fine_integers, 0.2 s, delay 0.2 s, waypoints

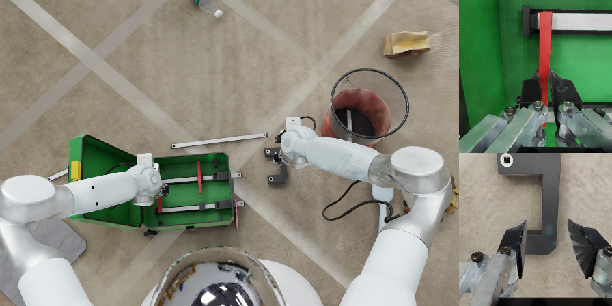R 476 -233 70, 11 1 -99, -1 -100 -1, 37. L 418 195 39, 9 0 -100, -2 -100 0, 9. Camera 99 -10 1425, 30 -3 -95, -10 -99 0
47632,-23313,7001,-31255,158,-1770,3731,41797,19492,3877,31361,-357,1411,939

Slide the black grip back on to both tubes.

48114,-23881,2316,-31369,165,-1719,3654,41797,19491,3877,31318,-370,1396,0
